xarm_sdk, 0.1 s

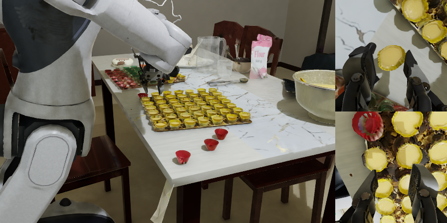R 315 201 62, 7 34 -94, 98 -21 0, 45. L 441 329 78, 21 -28 -94, -79 -61 1, 36. Camera -46 -941 450, 32 87 -37, 94 -35 0
right.set_servo_cartesian([315.5, 201.4, 61.8, 179.9, -20.2, 78.2])
right.set_gripper_position(319)
left.set_servo_cartesian([440.8, 329.2, 78.3, 179.6, -20.3, -52.1])
left.set_gripper_position(251)

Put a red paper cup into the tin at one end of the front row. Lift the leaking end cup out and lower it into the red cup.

right.set_servo_cartesian([324.4, 170.3, 62.0, 180.3, -19.9, 76.1])
right.set_gripper_position(310)
left.set_servo_cartesian([424.7, 324.7, 78.6, 179.9, -20.1, -52.1])
left.set_gripper_position(231)
